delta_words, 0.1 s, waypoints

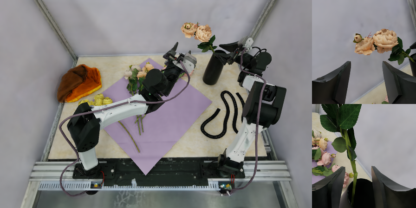R 289 582 630, -81 -16 57, 58 -35 73, 43. L 91 454 501, 49 -41 77, 85 44 -31, 55. Camera 851, -3 87 49, 100 3 0

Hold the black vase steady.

R right 28 down 5 near 23 tipnear 7 cw 13 tipleft 4 open 23 L right 9 up 10 away 52 tipnear 1 close 7
